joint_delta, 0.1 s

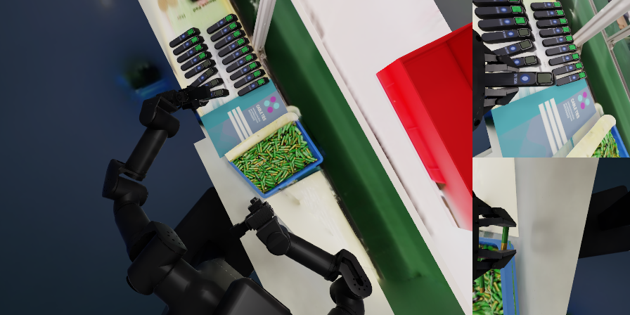R joints -59 -17 104 -113 42 25 85, 255 51 81, 10 -2 -99, 20 98 0, 44. L joints 2 45 10 -87 -10 29 -57, 455 519 100, 53 -19 -83, -61 -77 -21, 31. Camera 305 219 1215, 4 3 -100, 64 -77 0

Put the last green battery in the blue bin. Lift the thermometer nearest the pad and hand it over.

R497504495512492492497456 L503501499495500497497469
